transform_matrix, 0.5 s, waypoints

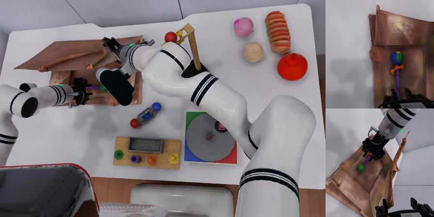R 467 97 211, 43 65 -63, 50 41 76, 54. L 410 252 61, 39 1 -92, 92 0 39, 23. Camera 134 -204 831, 25 23 -94, 5 -97 -22
right matrix: -0.750 0.503 0.429 0.467 0.644 0.411 0.645 0.097 0.148 0.760 -0.632 0.211; gripper: 0.054
left matrix: -0.003 0.919 0.394 0.410 1.000 0.001 0.006 0.252 0.005 0.394 -0.919 0.061; gripper: 0.023

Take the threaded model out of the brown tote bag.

right matrix: -0.751 0.501 0.429 0.467 0.643 0.412 0.645 0.097 0.147 0.761 -0.632 0.211
left matrix: 0.001 0.916 0.401 0.429 1.000 -0.006 0.010 0.248 0.012 0.401 -0.916 0.026; gripper: 0.018
